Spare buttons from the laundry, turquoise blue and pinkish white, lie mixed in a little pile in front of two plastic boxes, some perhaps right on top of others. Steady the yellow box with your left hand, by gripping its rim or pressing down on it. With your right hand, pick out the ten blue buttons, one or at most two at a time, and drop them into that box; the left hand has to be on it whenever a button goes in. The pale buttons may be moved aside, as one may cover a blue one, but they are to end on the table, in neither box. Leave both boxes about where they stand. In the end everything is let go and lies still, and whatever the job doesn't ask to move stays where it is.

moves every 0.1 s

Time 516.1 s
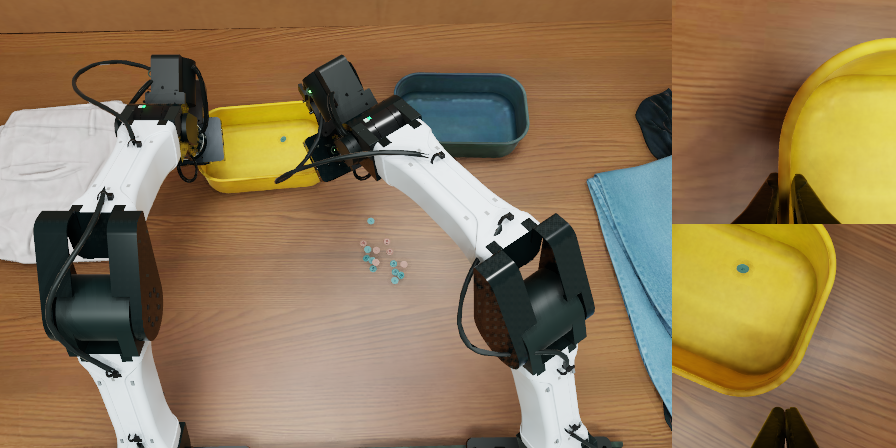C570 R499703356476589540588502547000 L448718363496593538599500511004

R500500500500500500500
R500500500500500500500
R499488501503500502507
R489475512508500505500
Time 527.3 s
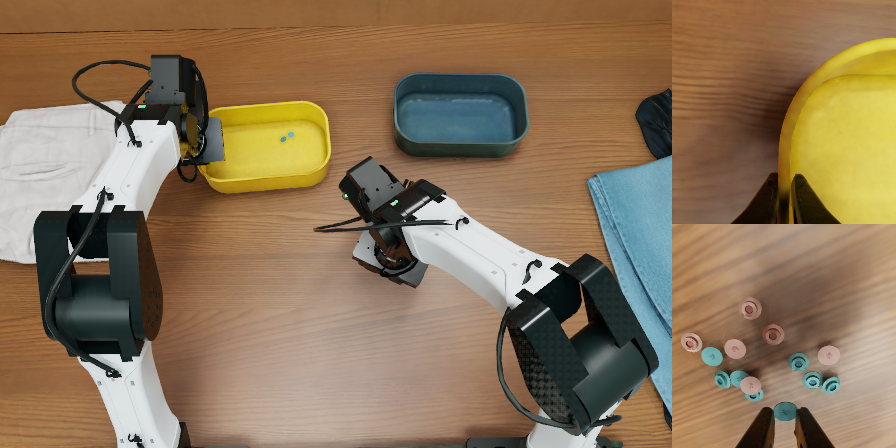C570 R521720316496600509591508460010 L448718363496593537599500511004

R454448563526471499500
R452456562525468495500
R453463560525467493500
R449471563527466493500
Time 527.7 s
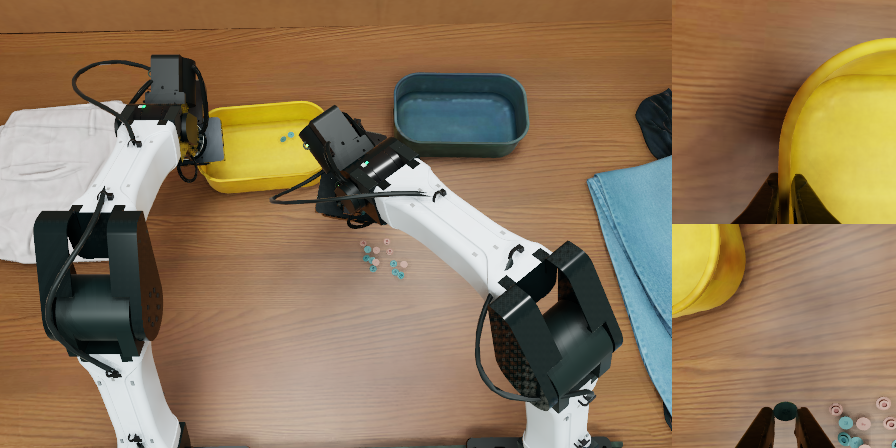C570 R505708337488594532598515491010 L448718363496593537599500511004

R445477564528465493500
R443483563528465492500
R442487561527465491500
R453498549523469494500
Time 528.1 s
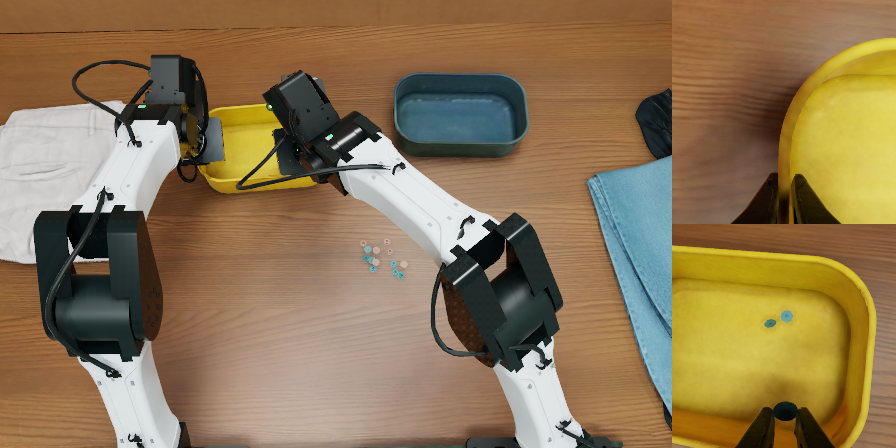C570 R488706360476583551595510528010 L448718363496593537599500511004

R464507538519472497500
R480514520510479499500
R489515511505484501500
R497509506502490502500
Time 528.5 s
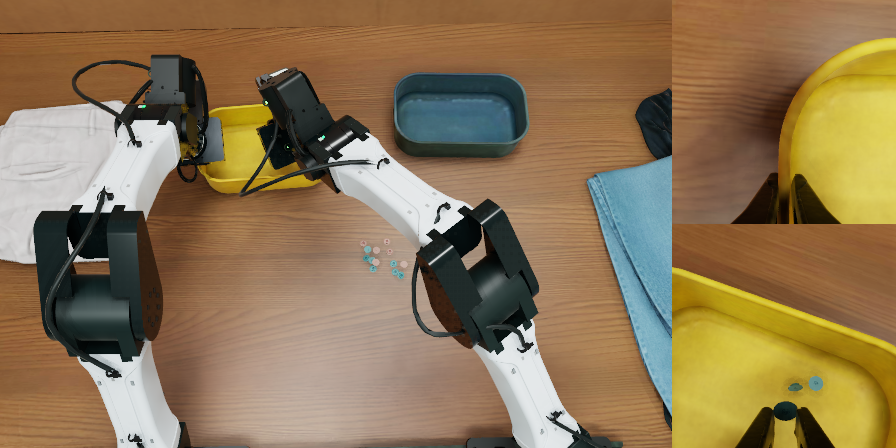C570 R481711368465576555588505548010 L448718363496593537599500511004

R500510501500493502500
R499510497498495501500
R497507497498496501500
R497504498
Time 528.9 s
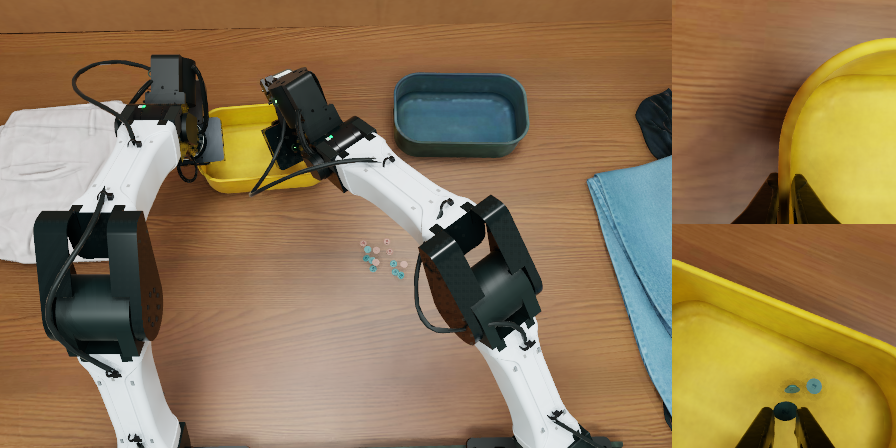C570 R482713368462576553586507551010 L448718363496593537599500511004

R498504498
R498503499
R498503499
R498503499
R499503499
R498503499
R499503499
R499503499
R499503499
R498502499
R498502500
R498502500
R498502500
R498501500
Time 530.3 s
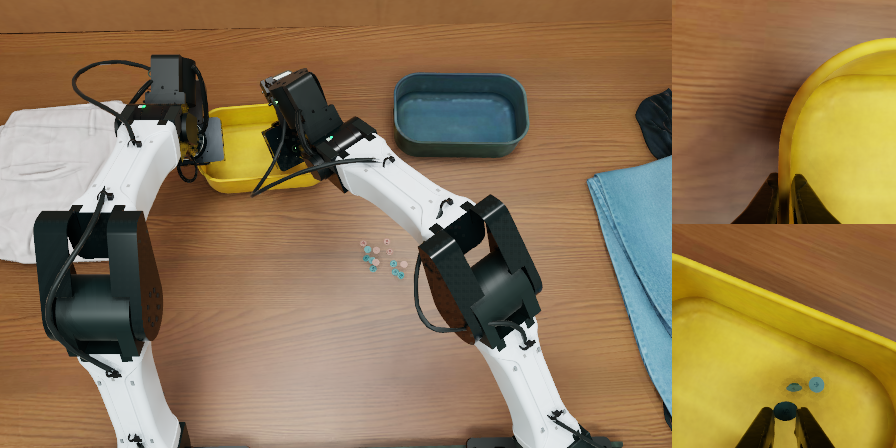C570 R482713368462576552585507552010 L448718363496593537599500511004

R498501500
hold
hold
hold
R499500500501500501514
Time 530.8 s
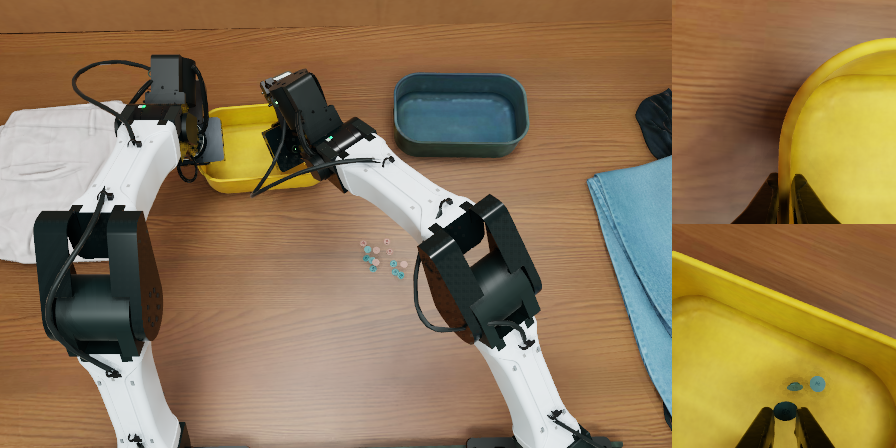C570 R481714368461576552585507552012 L448718363496593537599500511004

R499499500501500501508
R499479500503500502500
R499458501506500504500
R509450483501505502500
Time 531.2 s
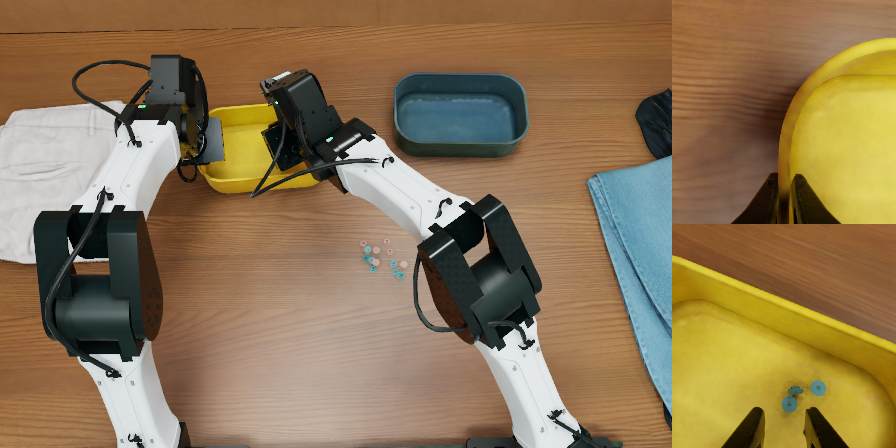C570 R482713367461576552585508552018 L448718363496593537599500511004

R520441465495510500500
R530445447490518499500
R534455439487524498500
R536474431483528496500
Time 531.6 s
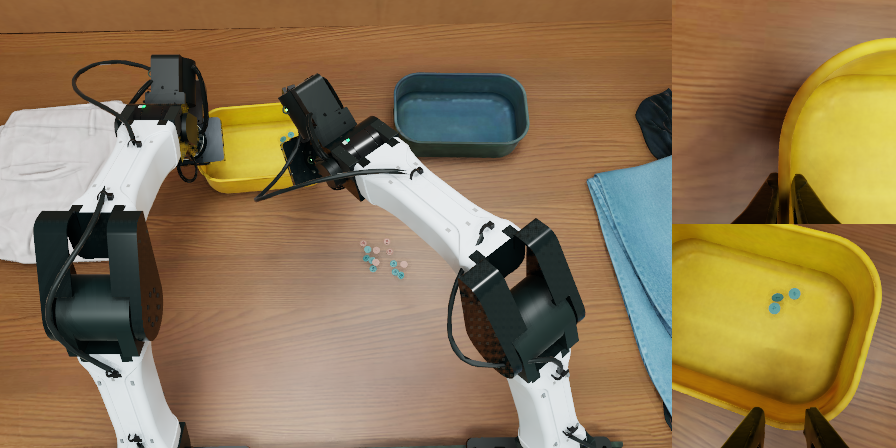C570 R494704350475587542593509537018 L448718363496593537599500511004

R536487429482530494500
R538492430482532494500
R539490431483532494500
R537499437483530495500
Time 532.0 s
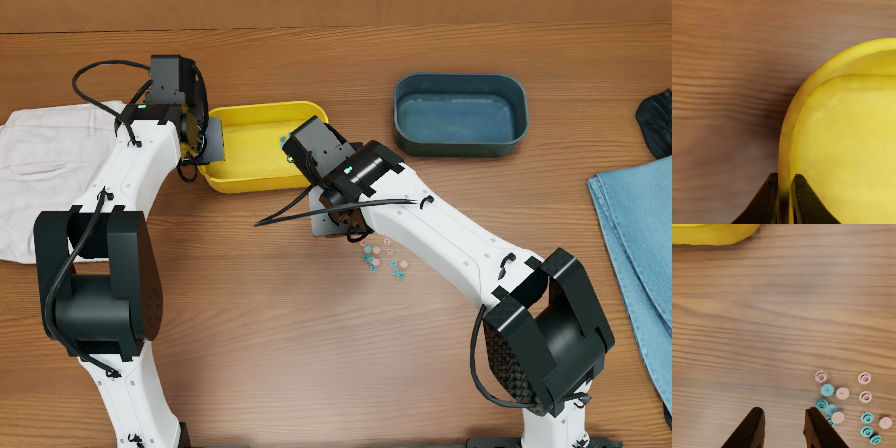C570 R508707325497598519600501508018 L448718363496593537599500511004

R535510443483528496500
R524524463486520498500
R513531479490513501500
R506527492494507502500
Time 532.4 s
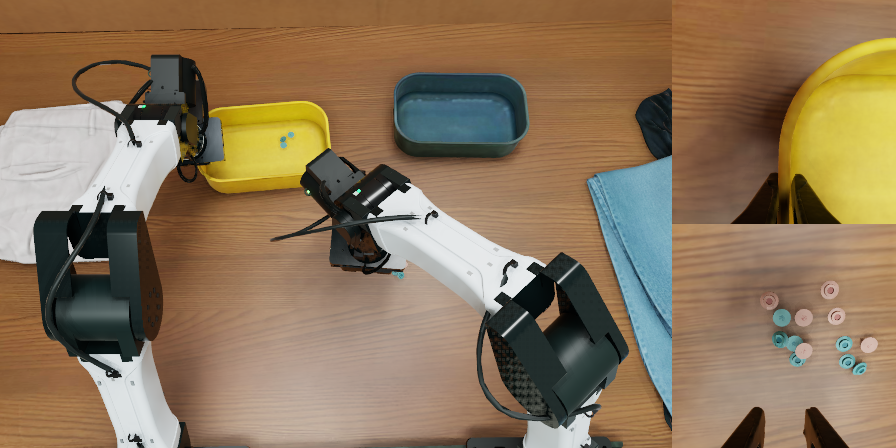C570 R515716313503600505600497491018 L448718363496593537599500511004

R506526497494505501500
R505520497495503500500
R503514497497502501500
R502507498
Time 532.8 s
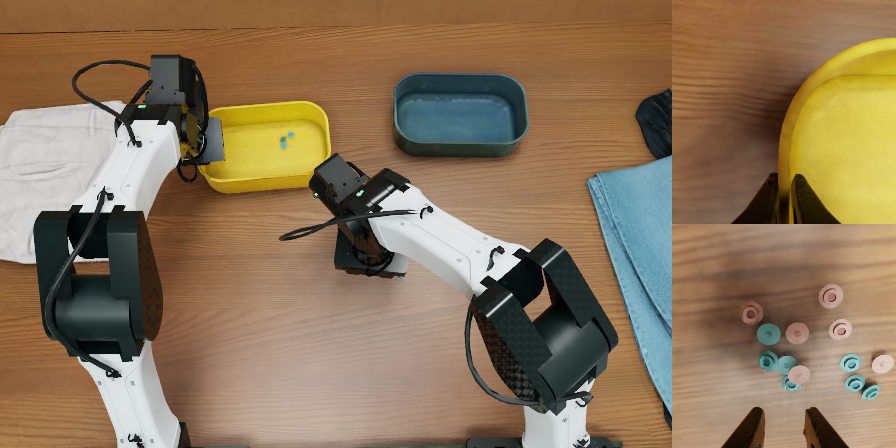C570 R517722313503600500599497488018 L448718363496593537599500511004

R502505498
R502503498
R503502498
R503501498
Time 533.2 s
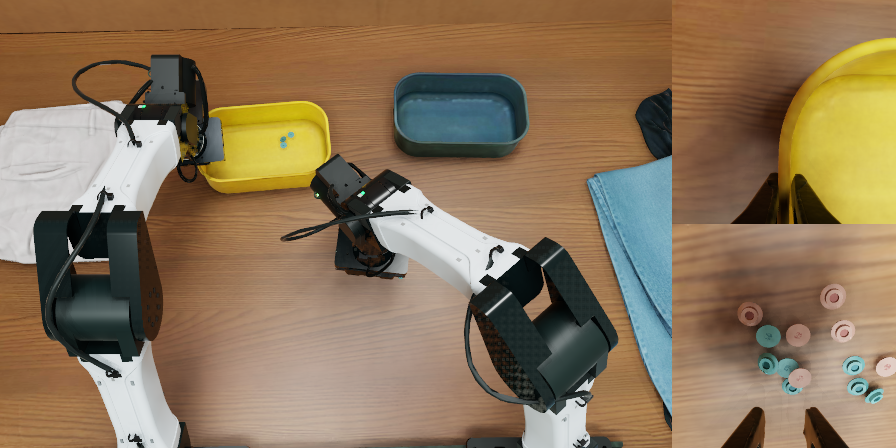C570 R517723313502600500599498488018 L448718363496593537599500511004

R502501499
R502501499
R502500499
R502500499
R502500499
R502500499
R502500499
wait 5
R502498503499483500500
R504498506499465500500
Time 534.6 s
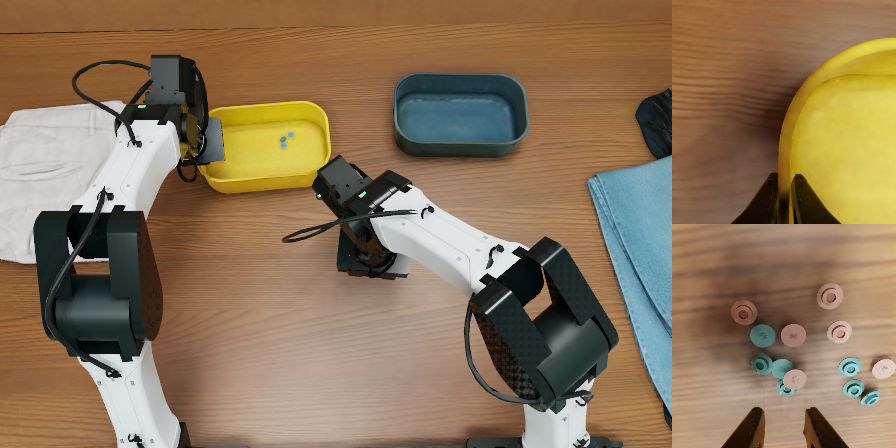C570 R518724313502600499600498494018 L448718363496593537599500511004

R504499507499452500500
R503499508499447501500
R501501506499458501500
R499503505499470501500
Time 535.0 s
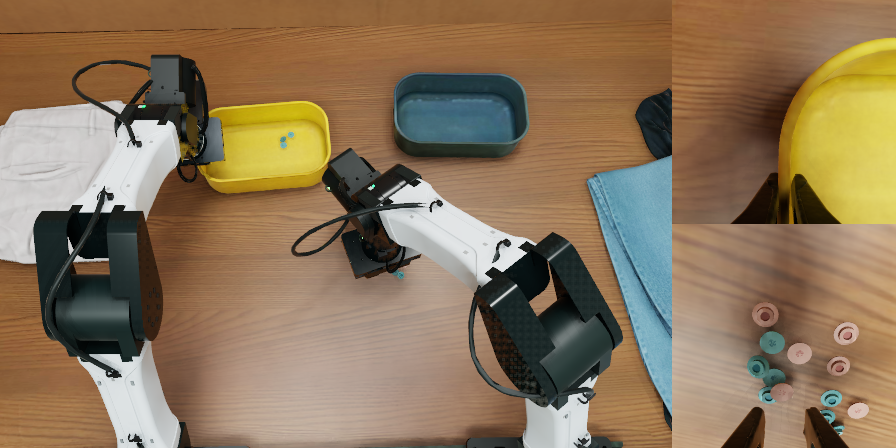C570 R520724315502600498593499536018 L448718363496593537599500511004

R497504503499482500500
R496504503500489501500
R496503503500494501500
R496502503500496501500
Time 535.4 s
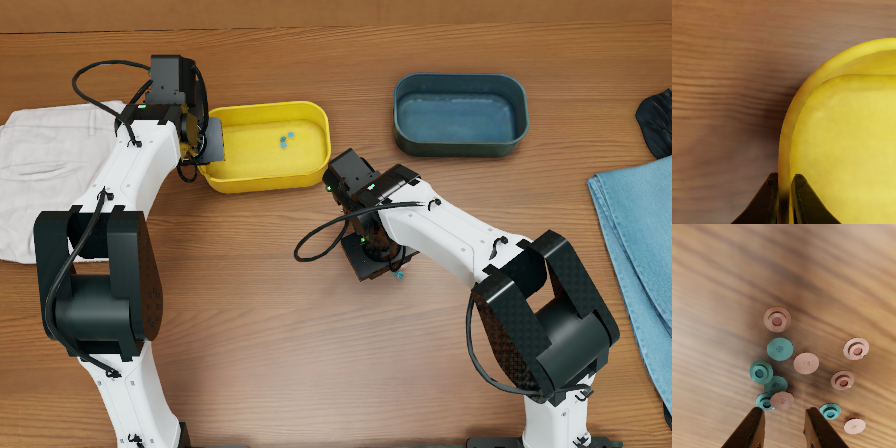C570 R520725315502600498589499545018 L448718363496593537599500511004

R497502501
R497502501
R497502501
R497501502
R497502501
R497501501
R497502501
R497501501
R497501501
R497502501
R497502501
R497501501
R497501501
R497501501
R497501501
R497502501
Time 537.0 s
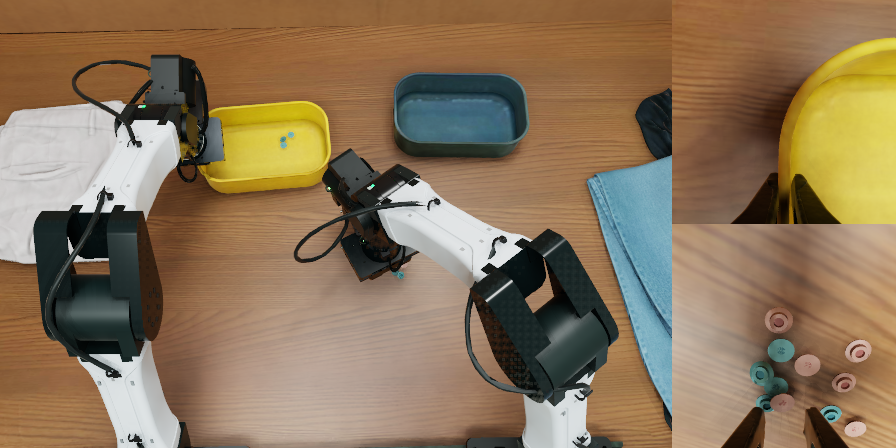C570 R520726315502600498589499546018 L448718363496593537599500511004

R497501502
R497500502
R497499502
R497498502
R497498502
R497498503
R497498502
R497498502
R497498502
R497498503501500501495
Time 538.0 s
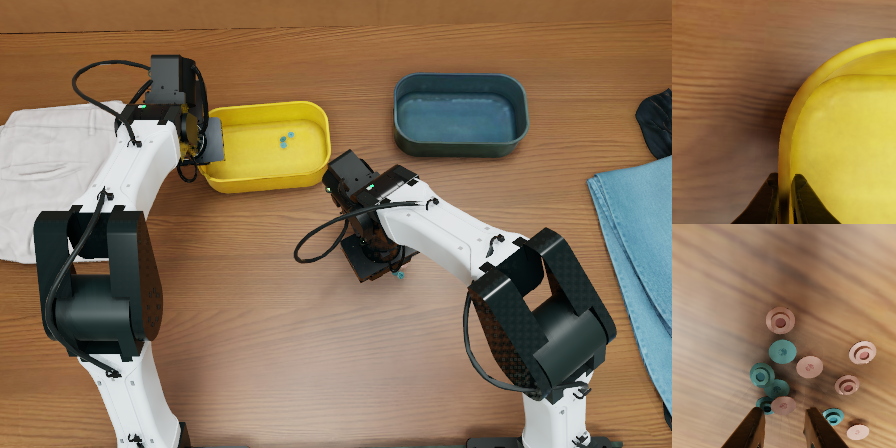C570 R520726315502600497588499547017 L448718363496593537599500511004

R497498503501500501495
R497498502501499501494
R497498502501499501495
R495483506505500504495
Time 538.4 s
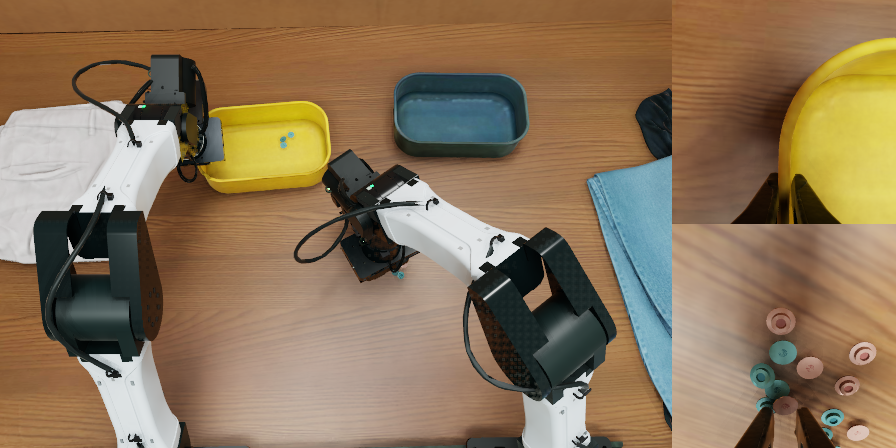C570 R520726315502600497588499547010 L448718363496593537599500511004

R492468509509500507495
R476463498507500502495
R460460485505500497495
R461482486502500497507
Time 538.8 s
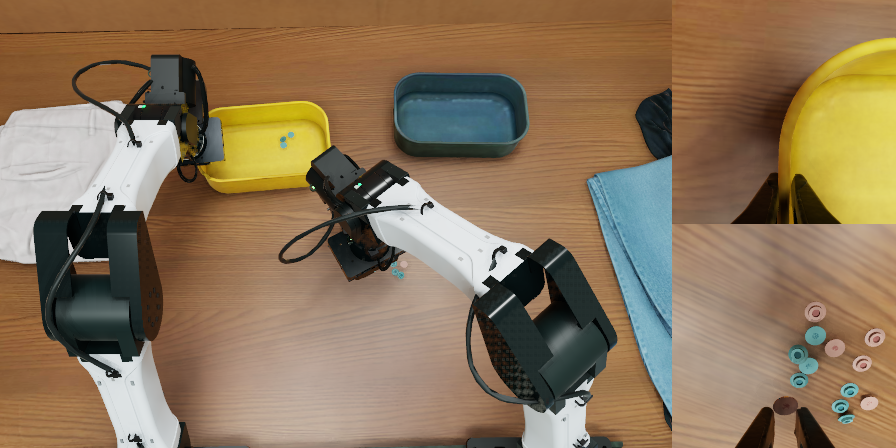C570 R513718313501600500587499549010 L448718363496593537599500511004

R471507492501501499500
R494526499498504498500
R502528503498504499500
R505519501498503500500
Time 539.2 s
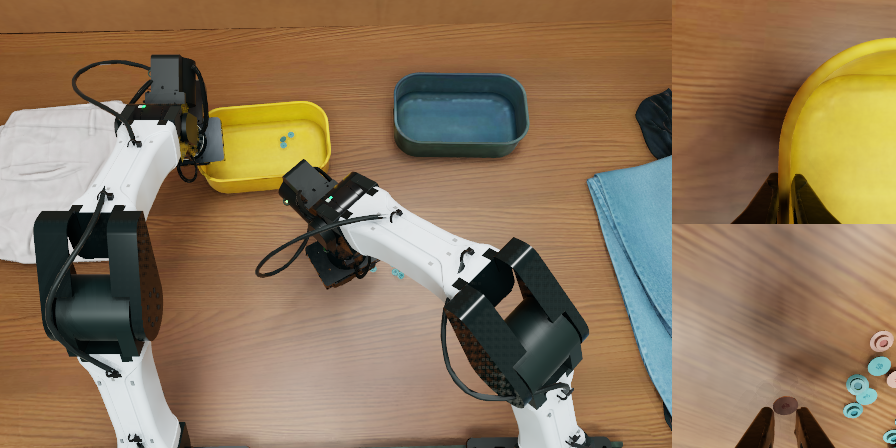C570 R508724313502600500587499549010 L448718363496593537599500511004

R507515500498502500500
R505510498
R503507496
R503505496
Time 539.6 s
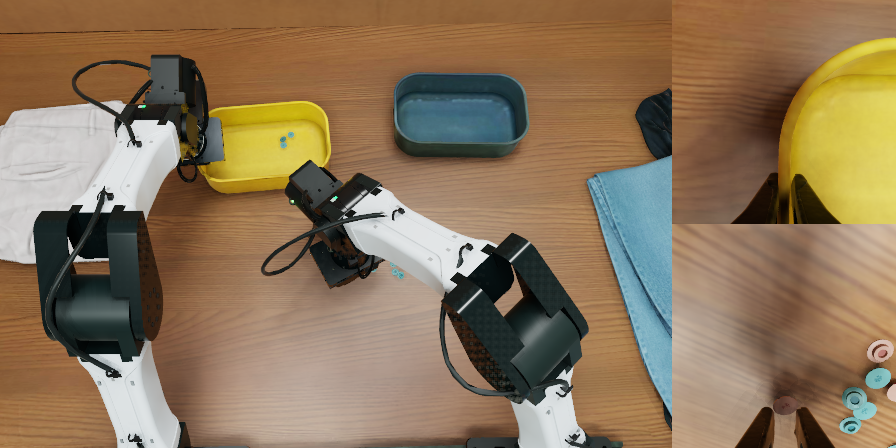C570 R509726313501600499588499548010 L448718363496593537599500511004

R503504497
R503504497
R503504497
R503504497
R503504497
R502503498
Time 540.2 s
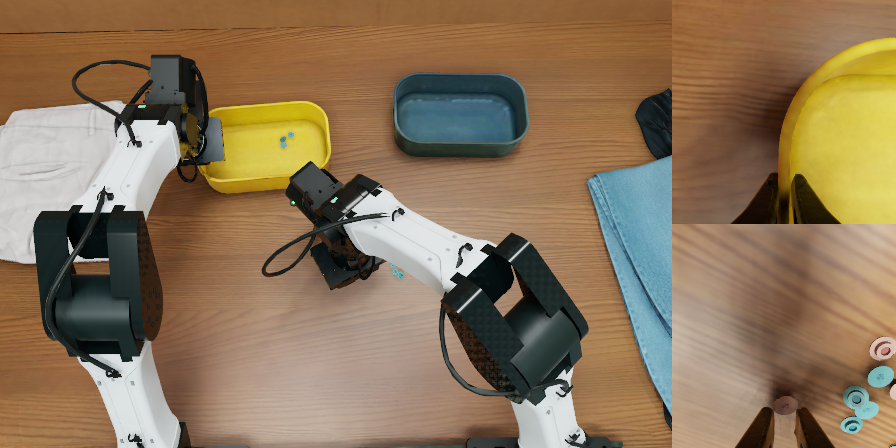C570 R509726312501600499588499548010 L448718363496593537599500511004

R501502499
hold
hold
hold
R501500500500500500514
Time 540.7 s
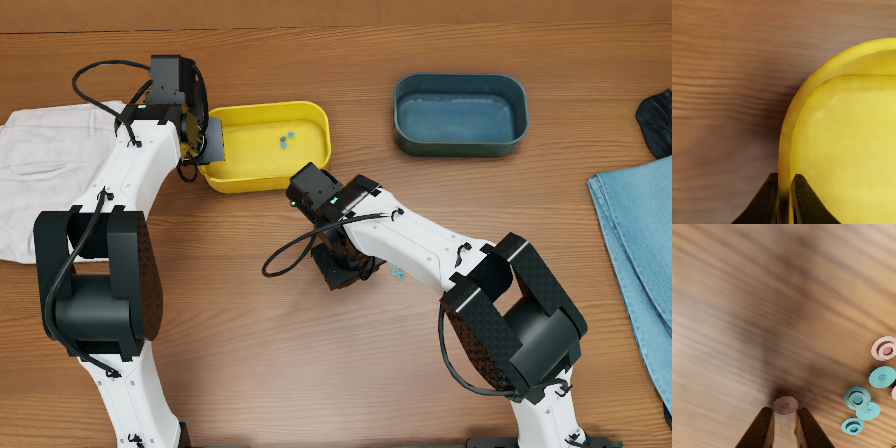C570 R509727312502600498588499548012 L448718363496593537599500511004

R501500499500500500511
R498487502503500503505
R494472506506500506500
R508461503506515501500
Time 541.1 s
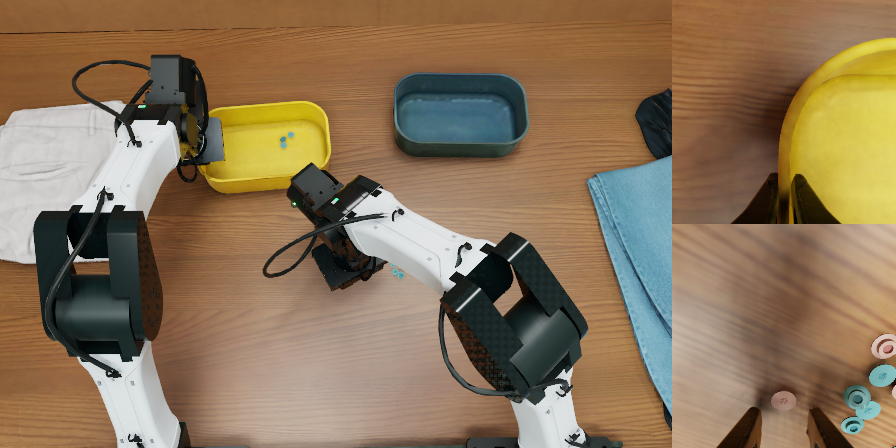C570 R510726312501600498588500547021 L448718363496593537599500511004

R521451499506529497500
R524466502505531497500
R518486509506527499500
R514502508503518500500
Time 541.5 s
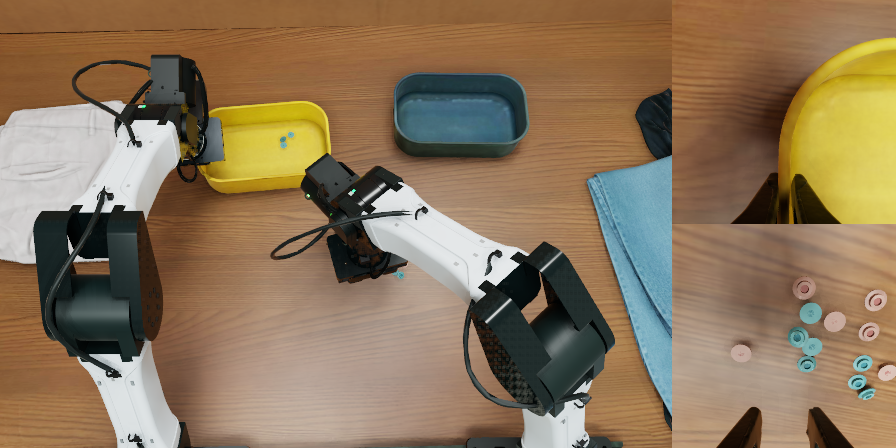C570 R516720311504600498597497523021 L448718363496593537599500511004

R509508506502510501500
R504506505502505501500
R502505503501503501500
R501503502
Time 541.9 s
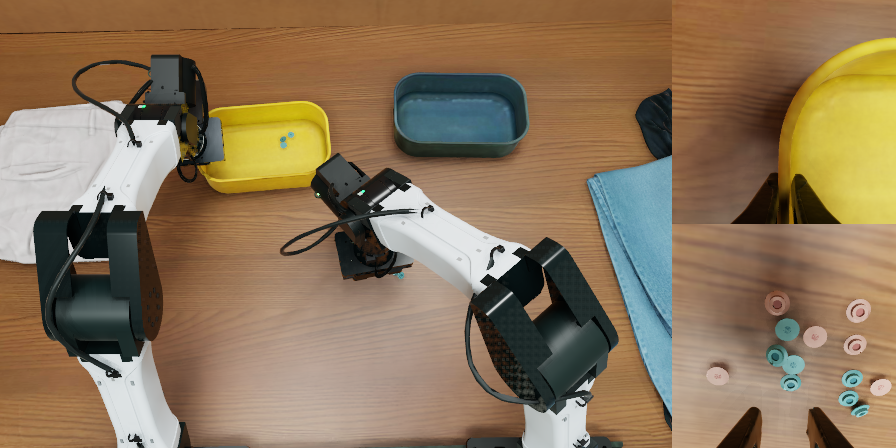C570 R517723313503600499598498518021 L448718363496593537599500511004

R501503501
R501502500
hold
hold
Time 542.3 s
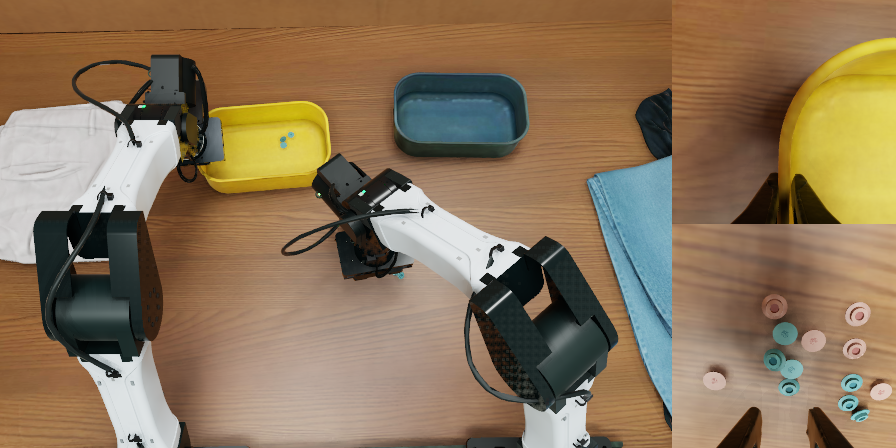C570 R517723313503600499598498518021 L448718363496593537599500511004

hold
R502504501499502500500
R502509502499501501500
R502511502
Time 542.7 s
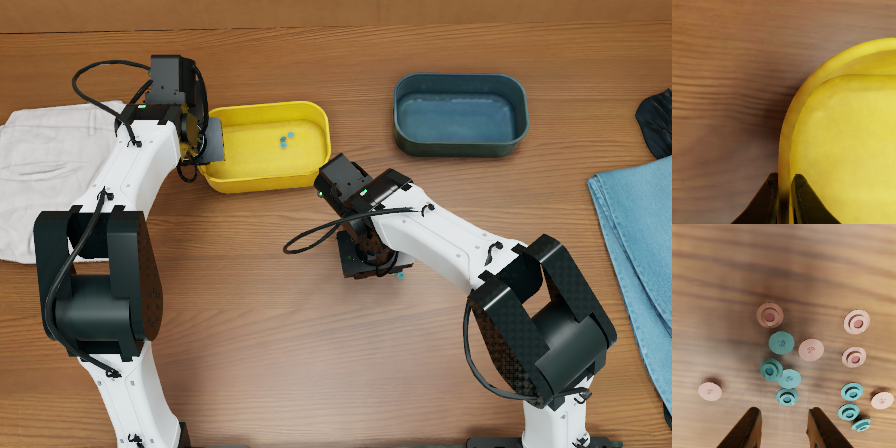C570 R518725314502600499599498516021 L448718363496593537599500511004

R502511499
R500506498
R500502499
hold
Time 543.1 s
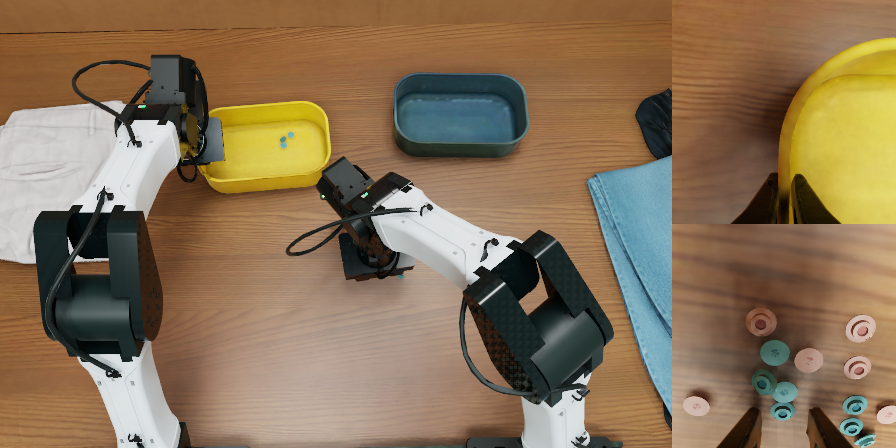C570 R518727313502600498599498516021 L448718363496593537599500511004

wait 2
R499500500500499500495
R499500500500499500495
R499500500500499500494
R499500500500499500494
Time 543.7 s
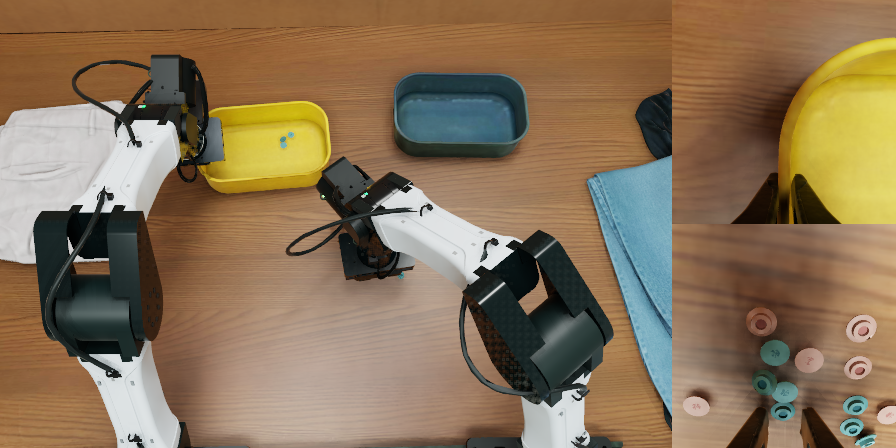C570 R518727313502600498599498516014 L448718363496593537599500511004

R496485504504499503495
R494470507508499506495
R485459522513497508495
R477449537518495509495
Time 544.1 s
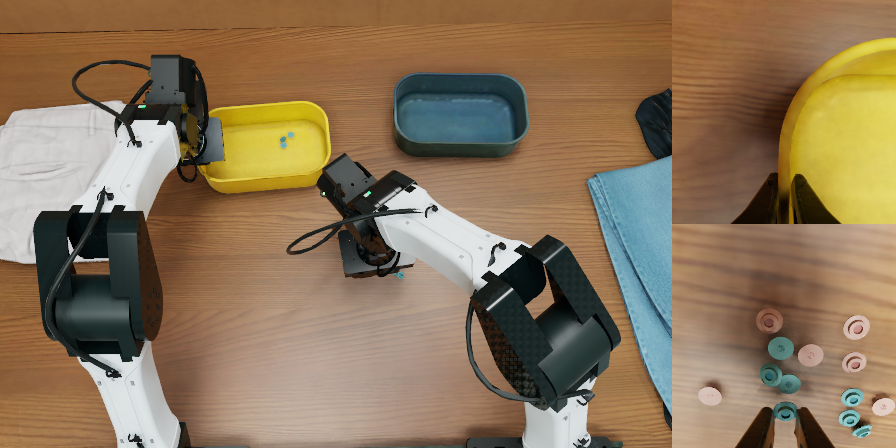C570 R517724315499600502599501517010 L448718363496593537599500511004

R468443553522492509495
R465439560525491508495
R463447565526490506507
R463459565525490504500
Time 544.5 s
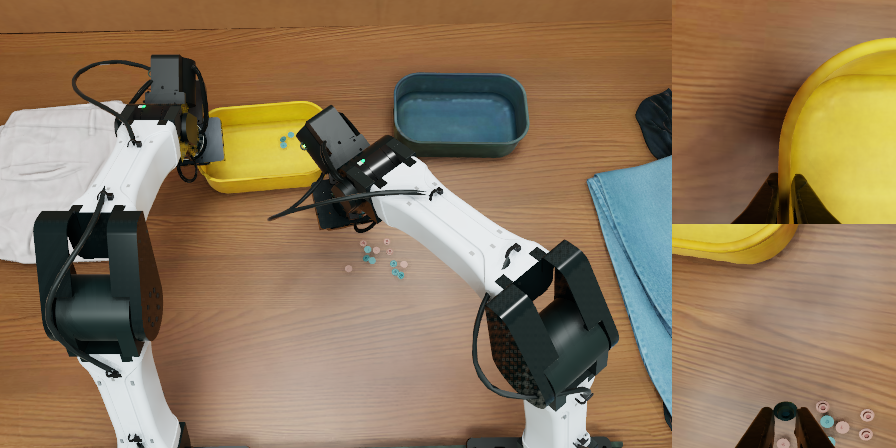C570 R504708334485596525596508526010 L448718363496593537599500511004

R462477564524490502500
R462486563523490501500
R460488563523490501500
R459488563524489502500
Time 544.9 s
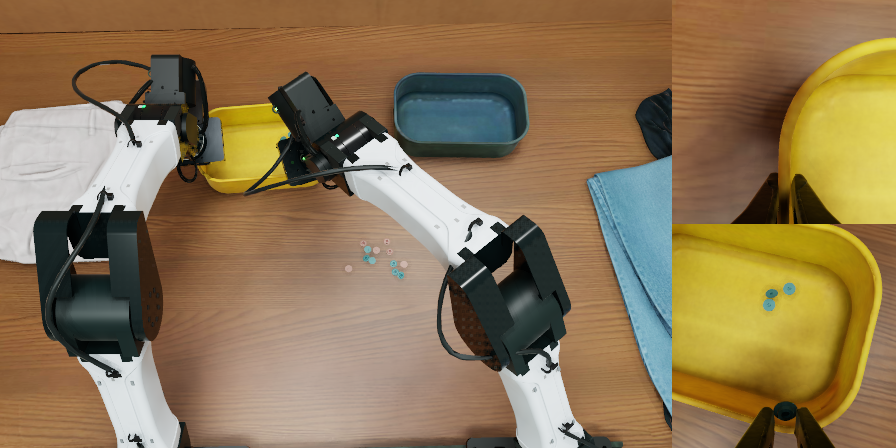C570 R490706356476586545593506537010 L448718363496593537599500511004

R469498552520489503500
R481508539514490504500
R495514524507492503500
R501515514503493503500
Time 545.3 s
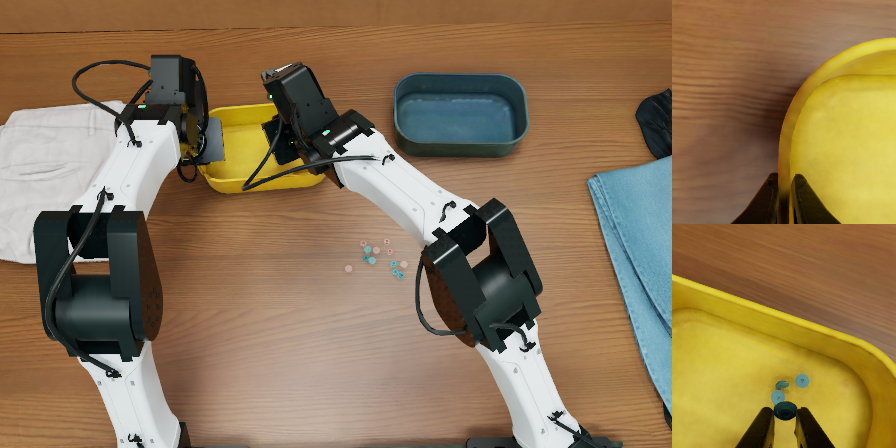C570 R484710369467577555589505545010 L448718363496593537599500511004

R502512505501494503500
R501513499499495502500
R500510497499496501500
R499506498
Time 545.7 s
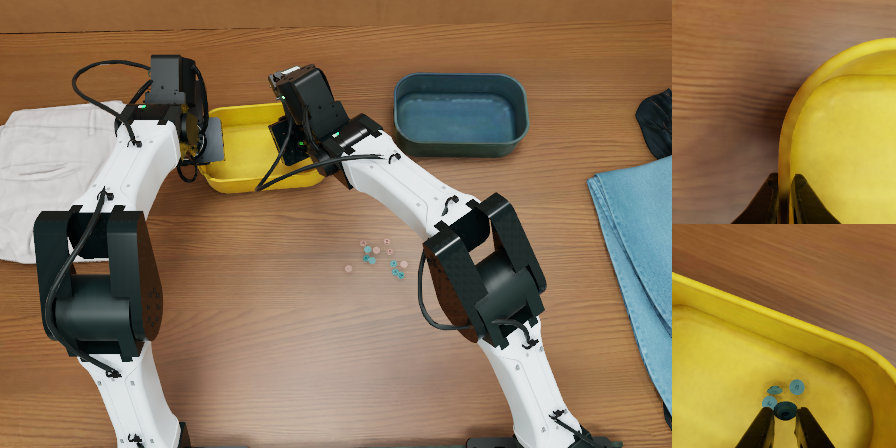C570 R484713370464576554587507549010 L448718363496593537599500511004

R499504499
R500502499
hold
hold
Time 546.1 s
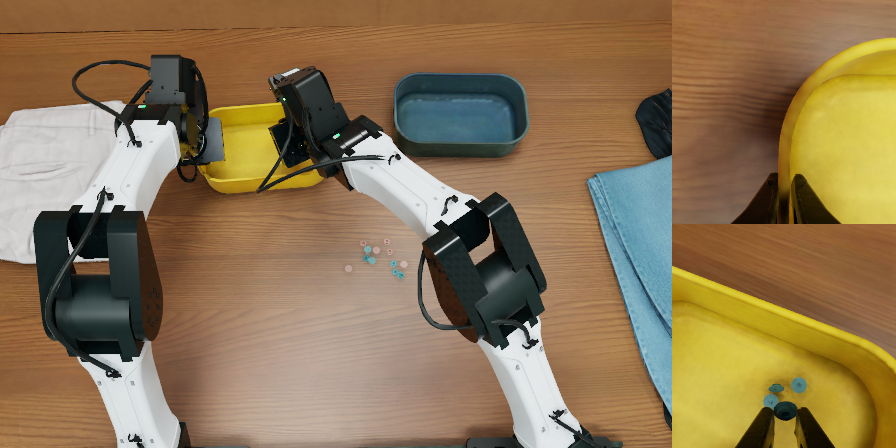C570 R484714369463576554587507549010 L448718363496593537599500511004

hold
hold
R500500501500500500514
R500500501500500500508
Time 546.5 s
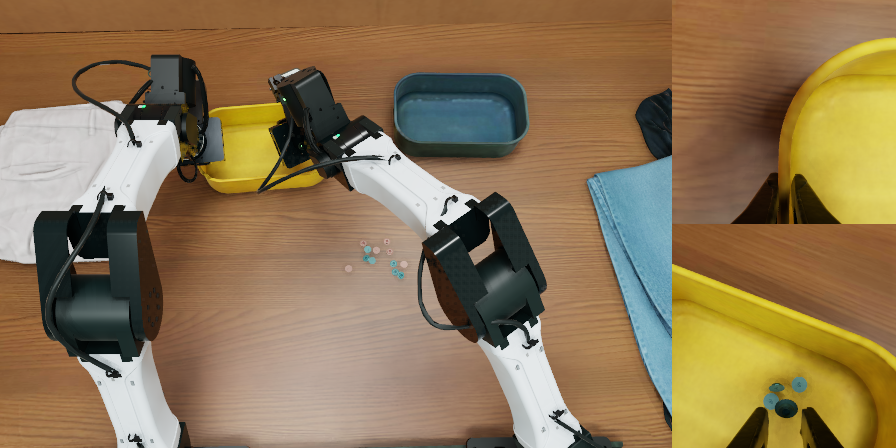C570 R484714369463576554586507550018 L448718363496593537599500511004

R499478502503500502500
R498457503506500505500
R509449487503500501500
R520441471499499497500
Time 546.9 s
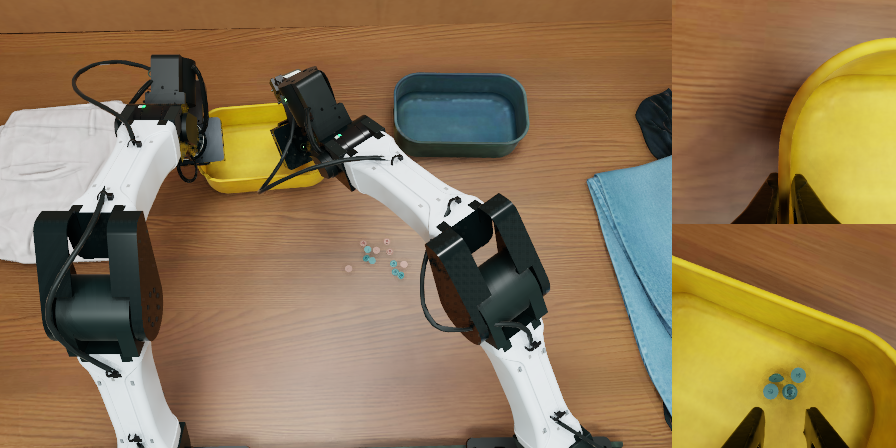C570 R487712366464578551587507550018 L448718363496593537599500511004

R532445454495499493500
R537453448494499491500
R542471442491499488500
R542484439489499486500
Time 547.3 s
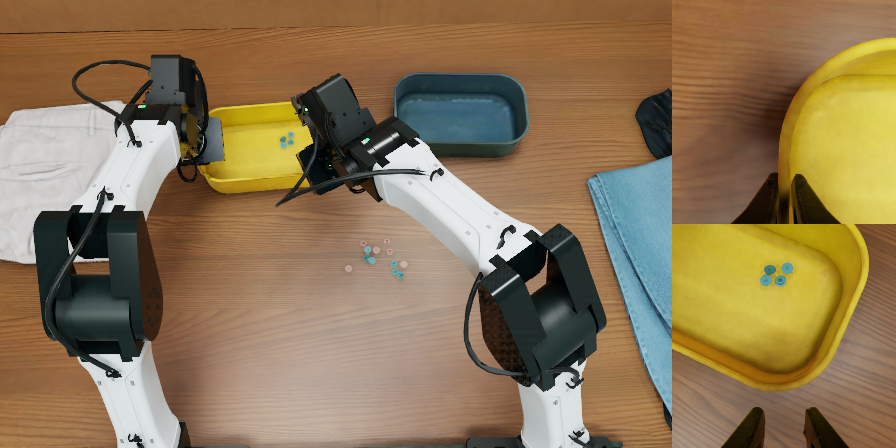C570 R500704347474589537586504550018 L448718363496593537599500511004

R542489439489498485500
R542488439490498485500
R542487440491498485500
R541488440491498485500
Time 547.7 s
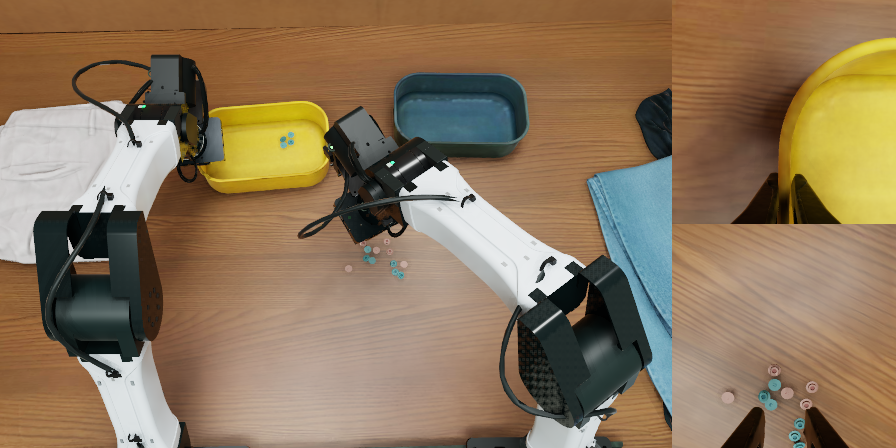C570 R517706325492598518586498551018 L448718363496593537599500511004

R537502445491497487500
R535516451490497488500
R525528469491497492500
R515532484493497496500
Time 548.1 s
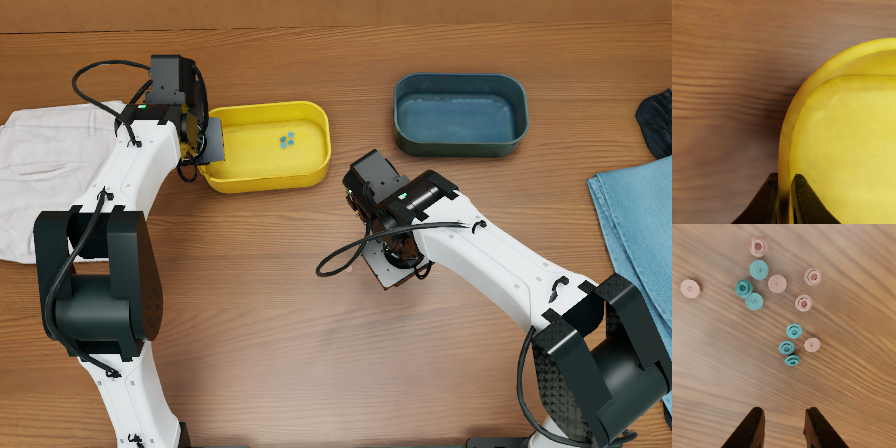C570 R527714310503600504585495553018 L448718363496593537599500511004

R505527495496497500500
R504525498496498500500
R504518498496499500500
R502511499497499501500
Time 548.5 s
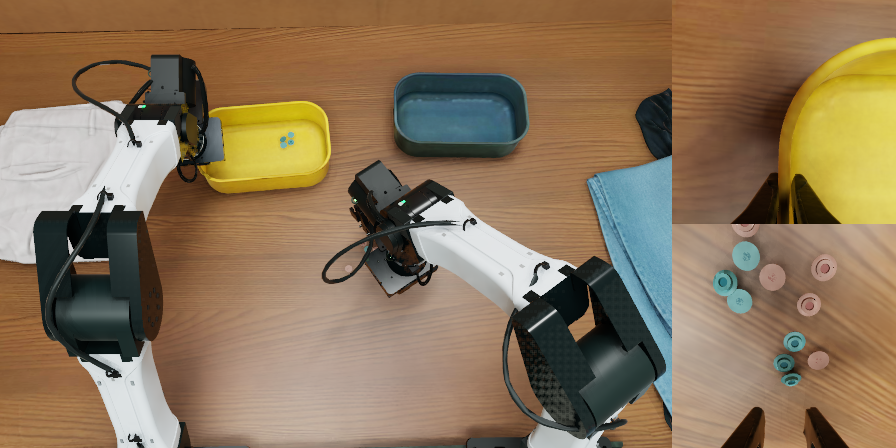C570 R529722310504600500584497555018 L448718363496593537599500511004

R500506499
R500504499
R500502499
hold
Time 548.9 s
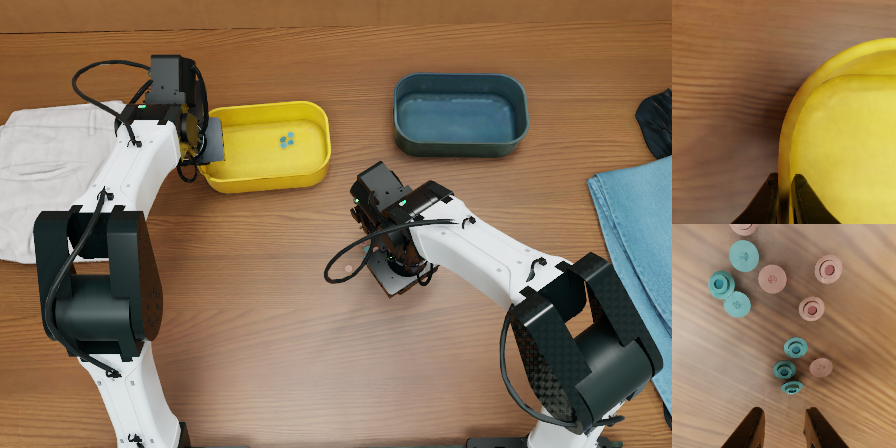C570 R529723310503600499583498555018 L448718363496593537599500511004

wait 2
R501504500
R503509501499500501500
R503511501
R502510499
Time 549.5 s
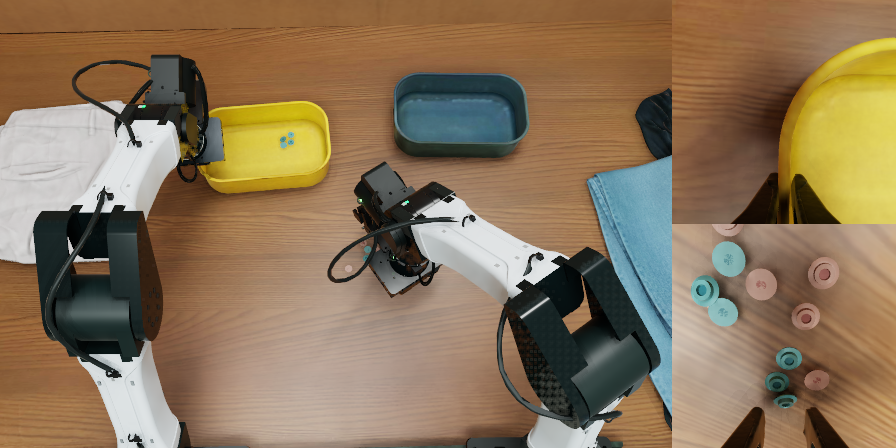C570 R530726310502600499584499555018 L448718363496593537599500511004

R500506499
R500502499
hold
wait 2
R499500500500500500495
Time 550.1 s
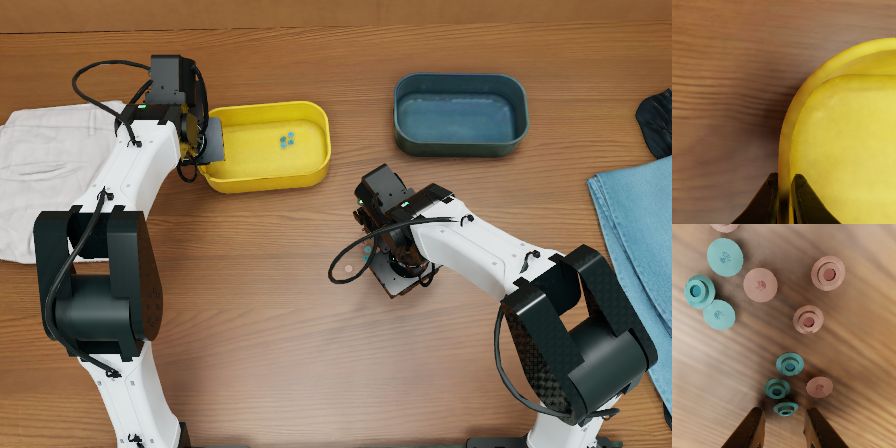C570 R530727310502600498583499555017 L448718363496593537599500511004

R500500500500500500495
R500500500500500500494
R500500500500500500495
R497487504504500503495
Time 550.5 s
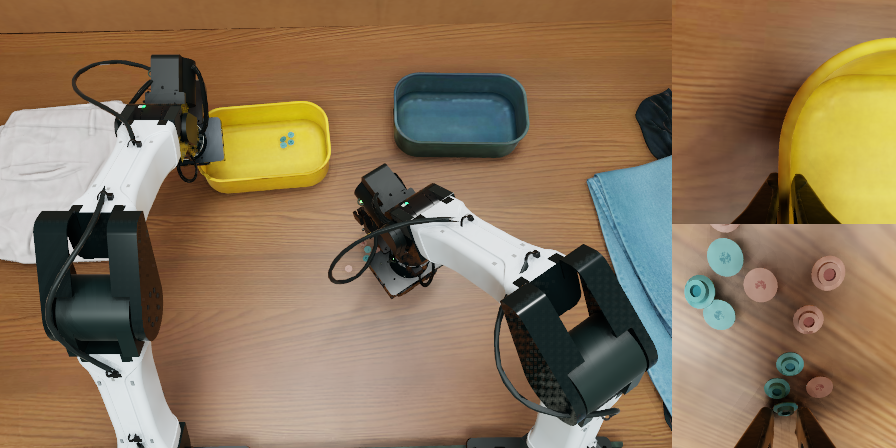C570 R530727310502600498583500555010 L448718363496593537599500511004

R494474508508500505495
R483464524512501508495
R472456541516503510495
R460451559520504512507
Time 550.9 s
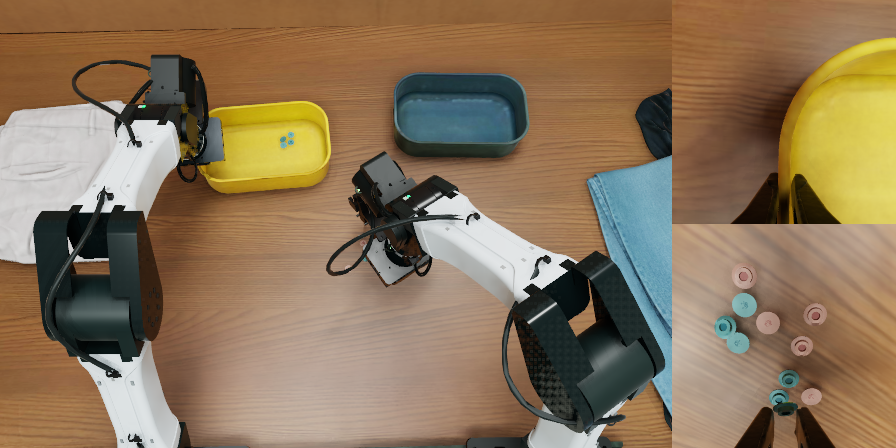C570 R525720317495600508584500555010 L448718363496593537599500511004

R454448567521505512500
R453455568520506511500
R453462566519507510500
R451471565519507510500
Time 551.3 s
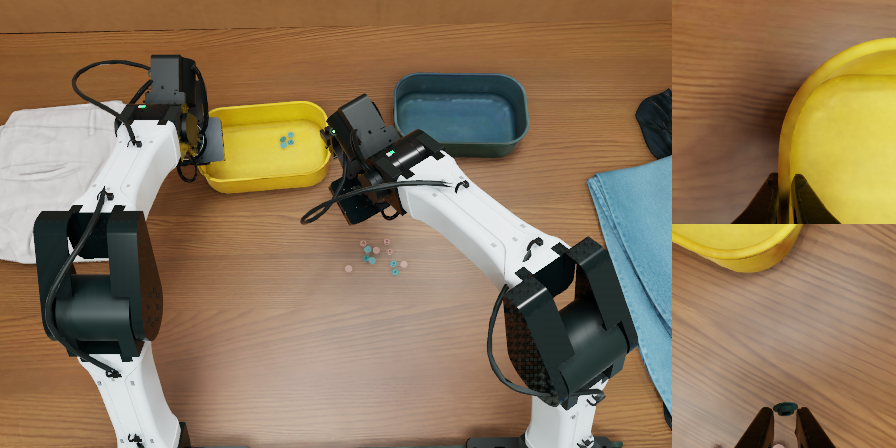C570 R510708340482594529586501551010 L448718363496593537599500511004

R448476566520508510500
R445482565520507509500
R444486564519507509500
R456497553516505510500
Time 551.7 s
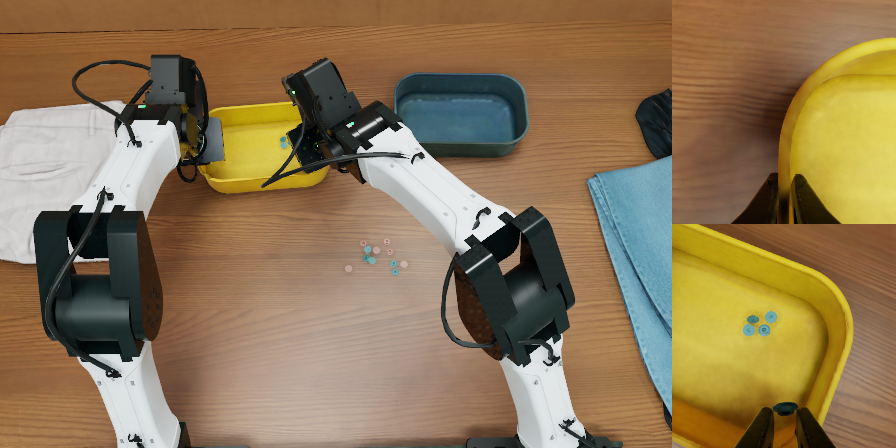C570 R493706363473583549588501547010 L448718363496593537599500511004

R469507542512504510500
R485514524506502508500
R491514513503499507500
R498509506501499506500
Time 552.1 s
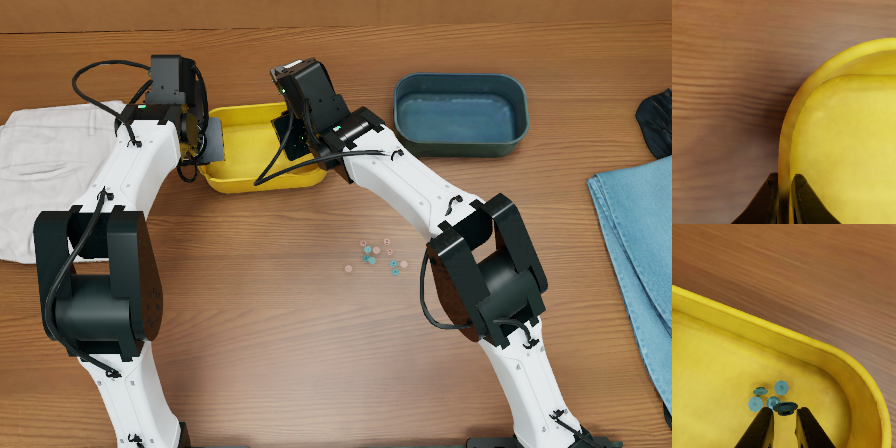C570 R486711371467576556588504547010 L448718363496593537599500511004

R502511502498499504500
R503509500498499502500
R500506500
R499505499
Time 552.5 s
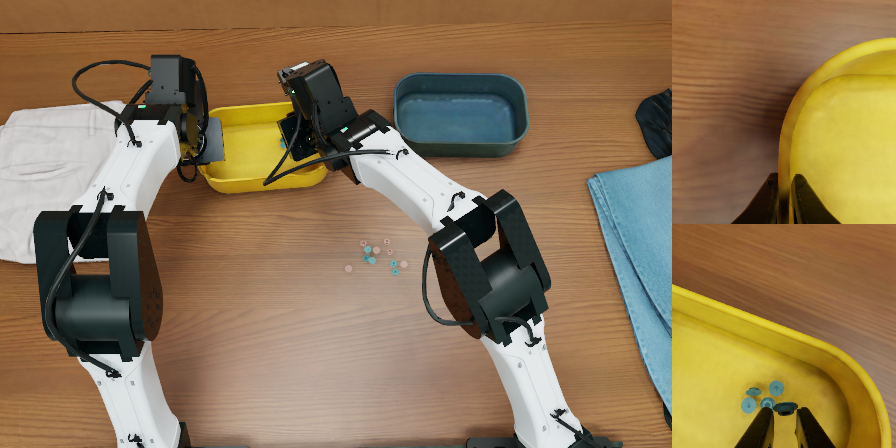C570 R488713372464576555588507548010 L448718363496593537599500511004

R499503499
R499502499
R499502500
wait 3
R499501500500500500514
